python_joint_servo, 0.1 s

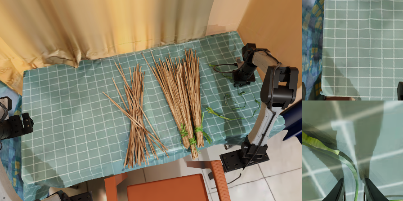R joints -19 118 84 -58 0 -3, 352 -521 15, -3 1 -100, -28 -96 0, 22. L joints 14 78 97 -83 5 12, 278 453 291, 44 2 -90, 2 -100 -1, 98. Camera -99 68 1037, 42 -11 -90, -26 -97 0
right.servo_j([-0.329, 2.062, 1.464, -1.005, -0.003, -0.044])
right.gripper.move(0.022)
left.servo_j([0.239, 1.366, 1.695, -1.450, 0.089, 0.204])
left.gripper.move(0.098)

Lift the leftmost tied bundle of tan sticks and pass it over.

right.servo_j([-0.266, 1.910, 1.433, -1.075, -0.007, 0.000])
